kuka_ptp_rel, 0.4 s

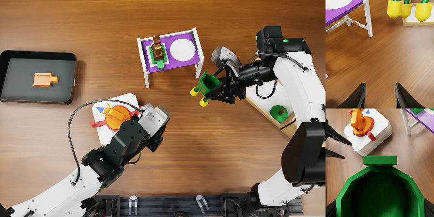R joints 0 103 82 -72 -51 -66, 317 -117 185, -5 78 -62, 88 -26 -40, 64. L joints -42 64 20 15 -2 1, 244 22 137, 65 -59 -48, -68 -73 -3, 31. Camera 29 22 903, 30 0 -95, -1 -100 0

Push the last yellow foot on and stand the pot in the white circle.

R: PTP_REL {A1 5.17, A2 3.85, A3 13.41, A4 0.44, A5 7.58, A6 11.89}
R: GRIP(51.7)
L: PTP_REL {A1 8.90, A2 -13.66, A3 -2.77, A4 -7.50, A5 5.95, A6 2.00}
L: GRIP(30.0)
